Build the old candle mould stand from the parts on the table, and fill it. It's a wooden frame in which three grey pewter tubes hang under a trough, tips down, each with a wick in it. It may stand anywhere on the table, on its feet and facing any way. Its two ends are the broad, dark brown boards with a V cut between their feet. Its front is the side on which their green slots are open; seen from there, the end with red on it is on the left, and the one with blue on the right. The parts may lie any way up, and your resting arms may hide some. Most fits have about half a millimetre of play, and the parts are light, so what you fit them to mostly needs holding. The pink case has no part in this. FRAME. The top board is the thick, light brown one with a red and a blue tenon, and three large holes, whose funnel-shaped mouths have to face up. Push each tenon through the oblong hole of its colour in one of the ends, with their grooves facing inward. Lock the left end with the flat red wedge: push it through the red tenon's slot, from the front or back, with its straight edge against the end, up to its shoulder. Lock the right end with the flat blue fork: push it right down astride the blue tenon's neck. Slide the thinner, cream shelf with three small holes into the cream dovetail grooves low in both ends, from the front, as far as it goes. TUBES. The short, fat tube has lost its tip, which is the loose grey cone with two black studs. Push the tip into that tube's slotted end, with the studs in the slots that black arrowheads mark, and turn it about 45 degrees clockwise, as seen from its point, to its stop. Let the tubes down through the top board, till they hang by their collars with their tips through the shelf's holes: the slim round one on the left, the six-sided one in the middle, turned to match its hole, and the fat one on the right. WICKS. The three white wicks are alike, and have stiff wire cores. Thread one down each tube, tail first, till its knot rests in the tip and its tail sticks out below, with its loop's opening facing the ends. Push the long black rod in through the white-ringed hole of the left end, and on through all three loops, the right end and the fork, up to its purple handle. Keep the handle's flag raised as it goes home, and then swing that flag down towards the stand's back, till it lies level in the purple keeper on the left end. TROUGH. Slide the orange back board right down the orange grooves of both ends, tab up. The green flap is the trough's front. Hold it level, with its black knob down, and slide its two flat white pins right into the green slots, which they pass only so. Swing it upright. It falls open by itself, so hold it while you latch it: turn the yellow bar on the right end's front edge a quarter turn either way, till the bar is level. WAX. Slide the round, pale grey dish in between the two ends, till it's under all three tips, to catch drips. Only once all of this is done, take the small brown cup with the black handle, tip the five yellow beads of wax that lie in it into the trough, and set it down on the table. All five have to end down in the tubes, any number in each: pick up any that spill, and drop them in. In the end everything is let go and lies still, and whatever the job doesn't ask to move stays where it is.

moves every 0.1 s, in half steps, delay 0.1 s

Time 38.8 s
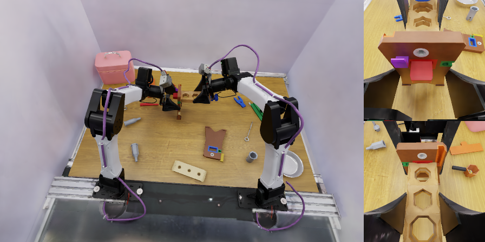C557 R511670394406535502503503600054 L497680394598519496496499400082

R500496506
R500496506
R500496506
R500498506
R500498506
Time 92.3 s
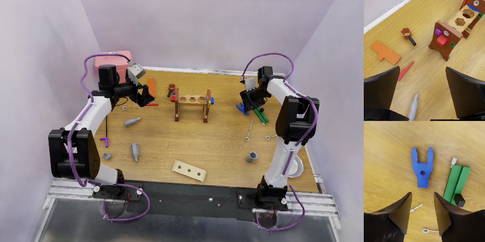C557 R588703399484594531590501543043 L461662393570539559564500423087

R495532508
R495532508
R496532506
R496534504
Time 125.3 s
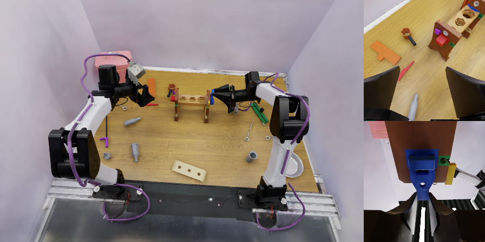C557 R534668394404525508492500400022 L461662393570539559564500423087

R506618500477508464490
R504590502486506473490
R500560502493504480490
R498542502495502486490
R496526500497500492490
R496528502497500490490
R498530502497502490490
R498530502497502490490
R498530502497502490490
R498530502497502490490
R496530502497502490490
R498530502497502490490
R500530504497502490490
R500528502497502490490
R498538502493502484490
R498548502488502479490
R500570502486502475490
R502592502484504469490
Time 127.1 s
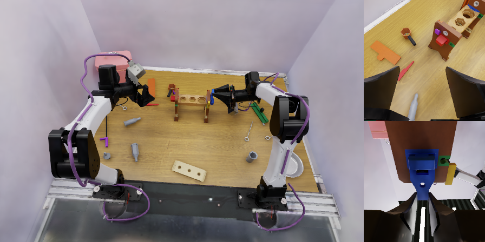C557 R534668394403525507492500400022 L461662393570539559564500423087

R504608500481506465490
R506626500477508460490
R510642497475508454490
R512658495470508448490
R512658495470508450490
R512656495470508450490
R512656495470508450490
R512656495470508450490
R512656495470508450490
R512656495470508450490
R512656495470510450490
R512656495470508450490
R512656495470510450490
R512654495470508450490
R512656495470510450490
R512654497470510450490
R512656495470510450490
R500500500500500500490
hold
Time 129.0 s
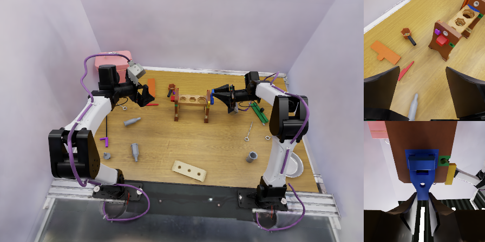C557 R534668394403525507493501400022 L461662393570539559564500423087

R500506500
R500510498
R500528500493502488490
R500546500489502483490
R500560500486504477490
R500572502484504471490
R502588502482506467490
R504602500479506463490
R504616500477508462490
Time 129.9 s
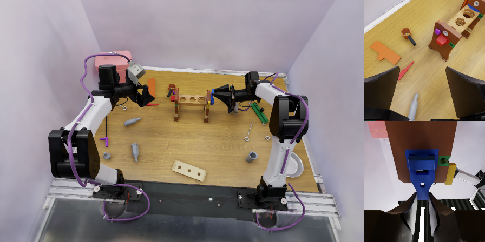C557 R534668394403525507493501400022 L461662393570539559564500423087

R506630498475508458490
R508646497470510452490
R508646497470510452490
R508646497472508452490
R508644497473508454490
R508644495473508454490
R508644495473508454490
R508644497473510454490
R508644497472508452490
R508644497473508454490
R510658495470510448490
R510660495468510448490
R510660495468510448490
R510656497470510448490
R510658495470510448490
R510658495470510448490
R510656497470510448490
R510656497470510448490
R510656497470510448490
R510656497470510448490
R510656497470510448490
R510656497470510448490
R510656497470510448490
R510656497470510448490
R500500500500500500490
hold
R500506498
R500512498496500496490
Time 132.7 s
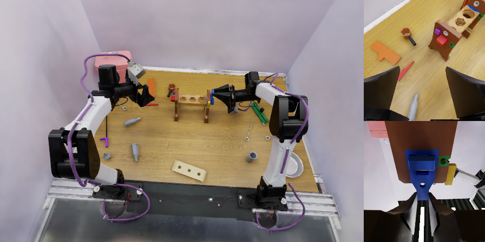C557 R534668394403525507493501400022 L461662393570539559564500423087

R498506498496500494490
R494500498497500492490
R494498500495502490490
R496494500495502488490
R496486500495502490490
R496478500497502490490
R496470500497500492490
R496462498497500492490
R496464498500500494490
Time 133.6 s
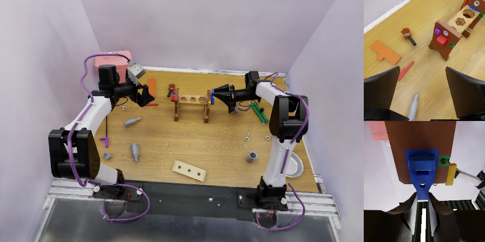C557 R535669395404528507492498400022 L461662393570539559564500423087

R494464498
R494464496
R494464496
R494464496
R494464496
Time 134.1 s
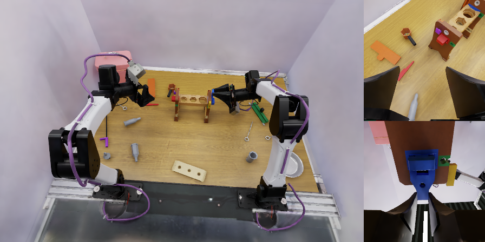C557 R535669395405530507492497400022 L461662393570539559564500423087

R496464498
R498466498506498502490
R498468498506498502490
R498476496506500502490
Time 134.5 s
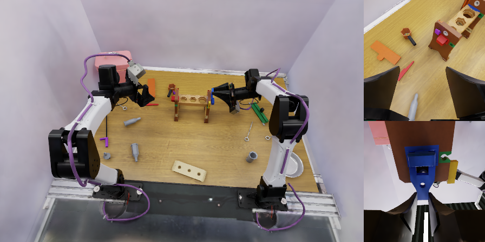C557 R534667395405531507492496400022 L461662393570539559564500423087

R500482496506500502490
R500490496
hold
R500512498
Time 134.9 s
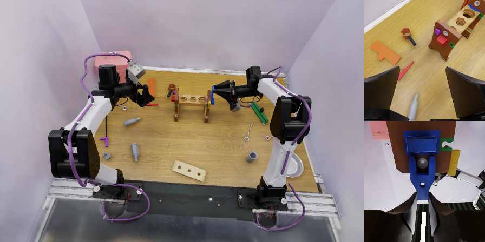C557 R534663395405531507492499400022 L461662393570539559564500423087

R500512500
R500512500
R500508500
R498508500
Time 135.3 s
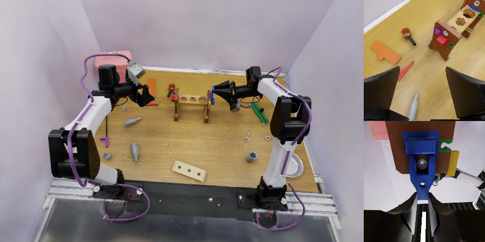C557 R534663394405531507492499400022 L461662393570539559564500423087

R500506500
hold
hold
hold
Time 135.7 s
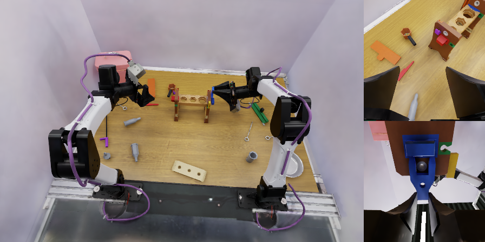C557 R534664394405531507492499400022 L461662393570539559564500423087

R504502504498500506490
R508504503501498508490
R508504503501498508490
R508506503500500506490
R506508504
R506508504
